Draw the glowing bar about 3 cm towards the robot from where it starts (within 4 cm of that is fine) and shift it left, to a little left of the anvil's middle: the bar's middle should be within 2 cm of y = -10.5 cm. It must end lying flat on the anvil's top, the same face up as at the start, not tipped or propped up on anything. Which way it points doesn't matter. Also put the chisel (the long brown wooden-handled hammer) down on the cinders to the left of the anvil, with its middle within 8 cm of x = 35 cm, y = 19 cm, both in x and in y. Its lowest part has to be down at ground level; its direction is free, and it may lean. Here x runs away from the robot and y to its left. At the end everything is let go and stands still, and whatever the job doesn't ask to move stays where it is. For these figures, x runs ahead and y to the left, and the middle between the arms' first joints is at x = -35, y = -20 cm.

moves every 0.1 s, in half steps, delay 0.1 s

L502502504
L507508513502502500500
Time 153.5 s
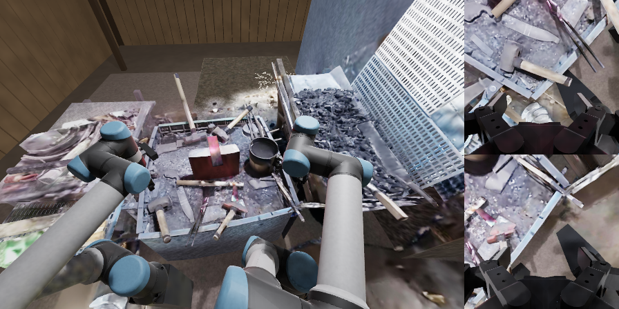C549 R557670362498600498576500435085 L408670357498600497575499434085

L515516531504506500500
L525526550506510499500
L537540571508514499500
L549556589510520501500
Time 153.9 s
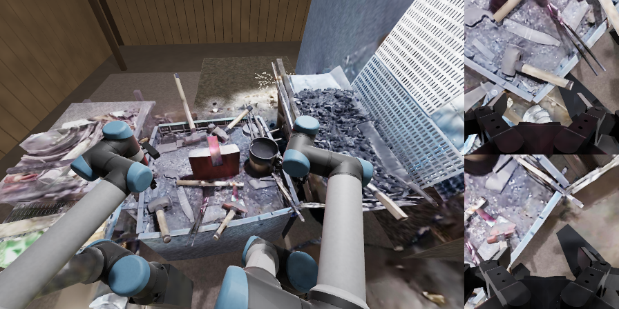C549 R557670362498600498576500435085 L409671361498600498574500433085

L559570605512524501500
L570584617514528501500
L579598627516530500500
L588610634518534500500
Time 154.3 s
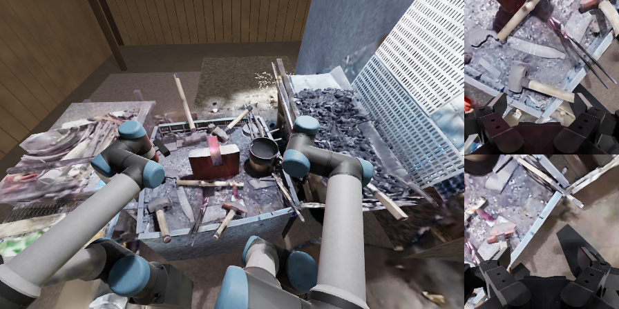C549 R557670362498600498576500435085 L416678373499600504568504426085

L594622635520536500500
L600634635522538502500
L604644628524540502500
L607652620524540502500
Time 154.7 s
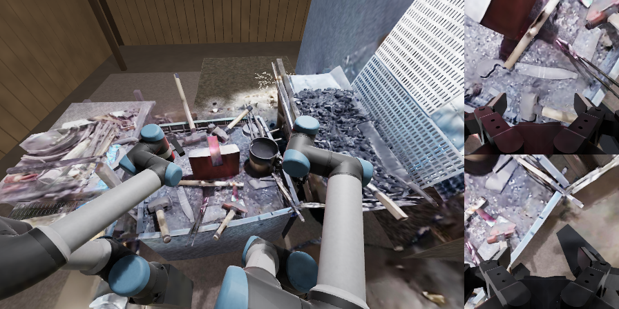C549 R557670362498600498576500435085 L427691390500599513556510418085

L606660610524542504500
L604664598526542503500
L601668584526542503500
L598668570526542503500
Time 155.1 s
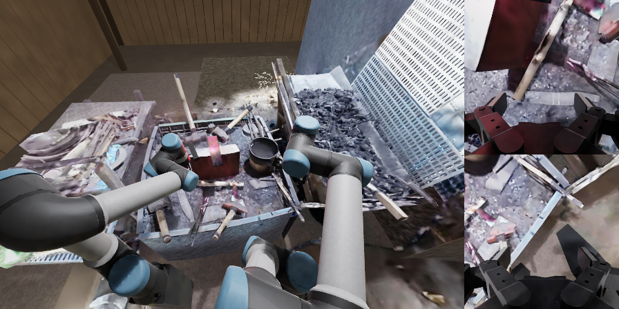C549 R557670362498600498576500435085 L440709404503597523542520411085

L590666557526540503500
L585660542526540503500
L575654529525538506500
L568646515525536506500
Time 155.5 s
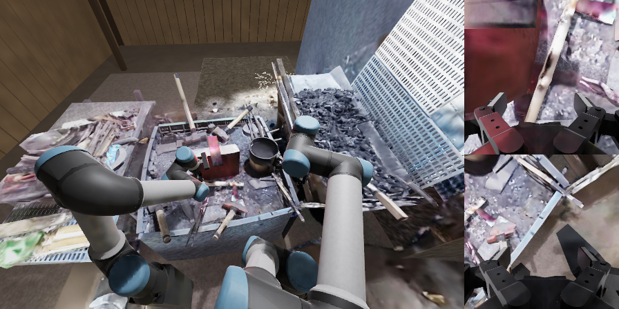C549 R557670362498600498576500435085 L451729412506594534526531409085

L559638506525534506500
L550628497523532506500
L541616490521530504500
L533604485519528504500
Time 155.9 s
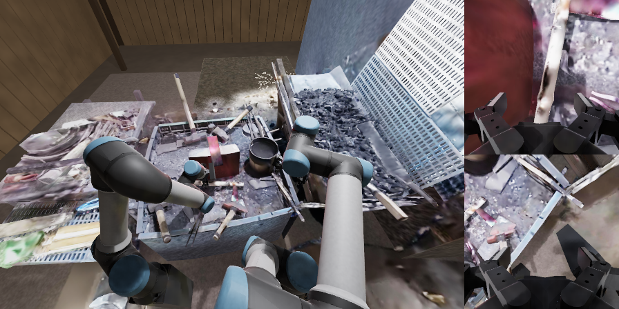C549 R557670362498600498576500435085 L459745415510590542512541410085

L526590481519526504500
L520578478517522504500
L514564478513518505500
L510552481510514503500
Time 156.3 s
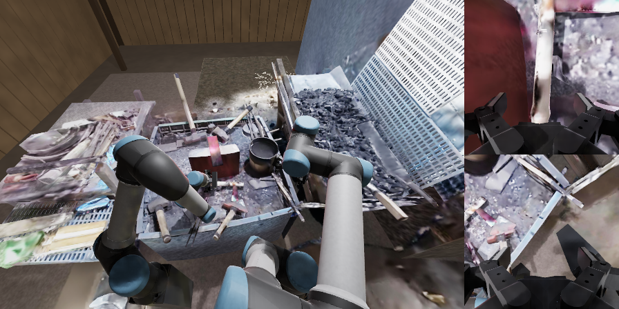C549 R557670362498600498576500435085 L463756413514587548502548412085

L504538483506510503500
L503526488504506502500
L499516490
L499510492
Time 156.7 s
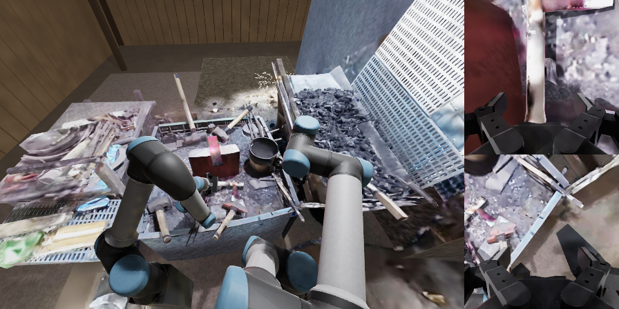C549 R557670362498600498576500435085 L464760412516585551498552414085

L497506494
L497506494
L498504496
L498504496
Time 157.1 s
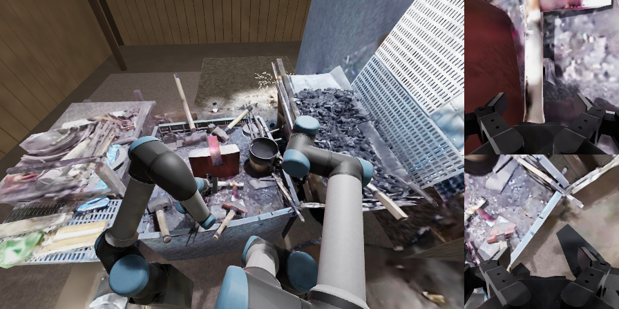C549 R557670362498600498576500435085 L464761411516585551498552415085

hold
hold
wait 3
L511502507498500502495
L519506512496498504495
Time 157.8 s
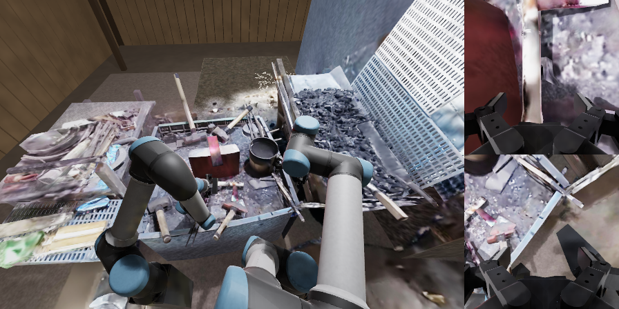C549 R557670362498600498576500435085 L464762411516585551497552414085

L522508514494498505495
L528510517495496507485
L532512519493496509488
L536512522493496509490
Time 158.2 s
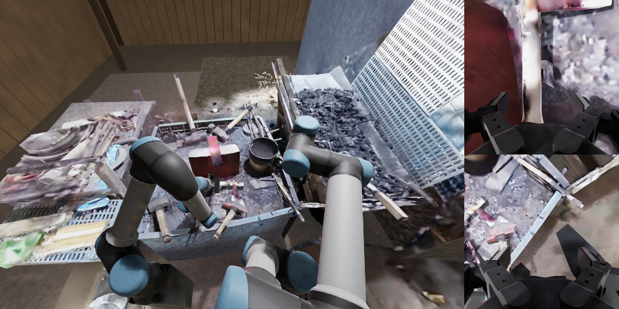C549 R557670362498600498576500435085 L466763412513586549497550413080

L541514524493496511490
L532510519495496507500
L532512519495496507490
L532514519495496507490
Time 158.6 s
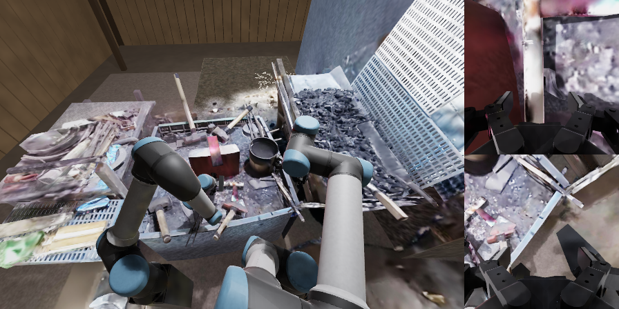C549 R557670362498600498576500435085 L470764414509588547496547412070

L536518520495496507490
L538520520495496509490
L536518518495498509500
L536520518495498507494
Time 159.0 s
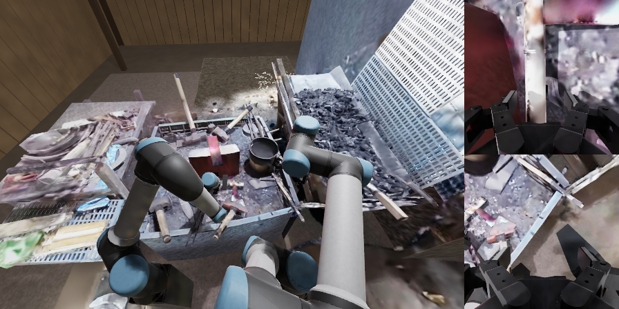C549 R557670362498600498576500435085 L474766417506589545496545411060

L534522519496498504494
L536524518496498504494
L536526518
L530522515
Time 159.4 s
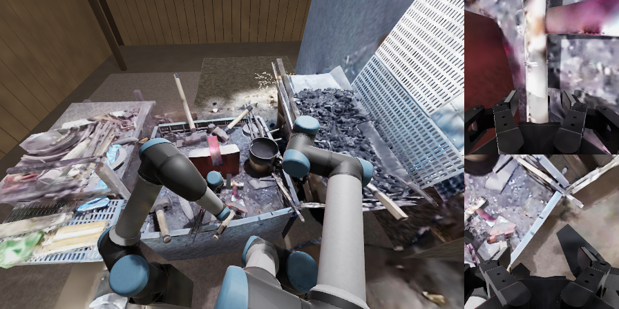C549 R557670362498600498576500435085 L478769419503590543496543410056

L530524515
L530524515
L525522511
L517520510
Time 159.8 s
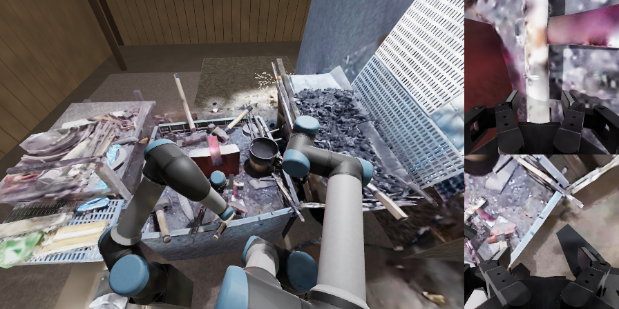C549 R557670362498600498576500435085 L482772420502590543496543410054

L511518509
L507512507498500500490
L505508506500500500490
L503504506500500500460
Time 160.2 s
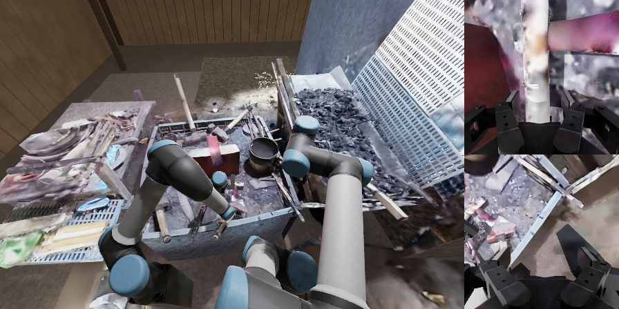C549 R557670362498600498576500435085 L483774421502590543496543410054

L502502504500500500460
L500502504500500500460
L500502504500500500460
L500502502500500500464
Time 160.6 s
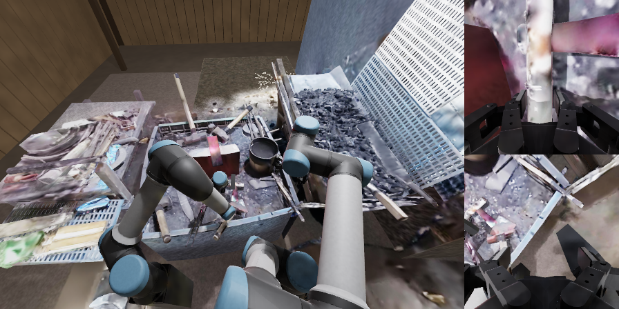C549 R557670362498600498576500435085 L484774422502590543495543410034

L498502500498500500468
L498494500498500500468
L498488500498500500468
L500476496
